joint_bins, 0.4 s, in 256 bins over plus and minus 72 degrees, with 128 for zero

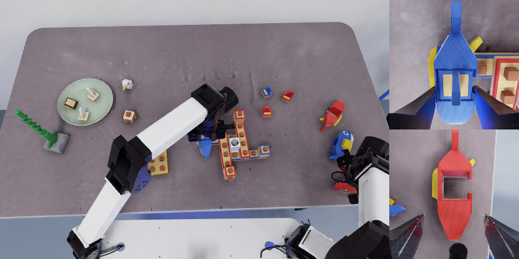R joints -35 74 43 -44 16 48, 181 -480 63, 4 -37 -93, -100 -9 -1, 64. L joints -47 138 130 -81 -1 -52, 325 -38 63, -1 0 -100, 10 -99 -1, 40. Camera 2 5 866, 41 -1 -91, 0 -100 1

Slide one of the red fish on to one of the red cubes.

126 133 123 138 128 126 174 128 128 129 128 128 128 0
